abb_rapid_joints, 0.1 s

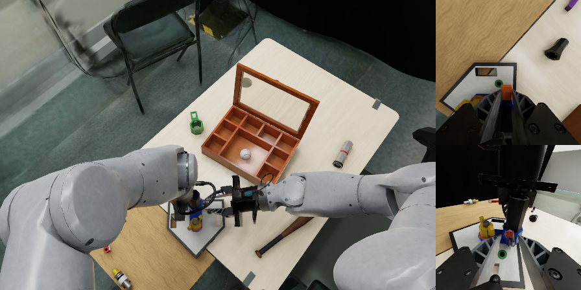R joints -72 -33 14 -80 36 -33 14, 332 -122 57, 46 81 -35, 88 -46 11, 28. L joints 177 110 -114 -67 106 -19 30, 371 -64 44, 1 1 -100, 90 -44 0, 18. Camera 91 -19 902, 41 -23 -88, -48 -88 0
T_ROB_R: MoveAbsJ [-71.6,-32.7,14.3,-80.1,35.6,-33.3,14.0], vmax, fine, tool0;
T_ROB_R: g_MoveTo 28.4;
T_ROB_L: MoveAbsJ [177.1,109.7,-114.4,-67.0,106.4,-18.7,30.0], vmax, fine, tool0;
T_ROB_L: g_MoveTo 18.4;

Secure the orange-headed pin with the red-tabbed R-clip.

T_ROB_R: MoveAbsJ [-71.5,-32.7,14.3,-79.9,35.9,-33.5,14.4], vmax, fine, tool0;
T_ROB_R: g_MoveTo 29.4;
T_ROB_L: g_MoveTo 7.4;
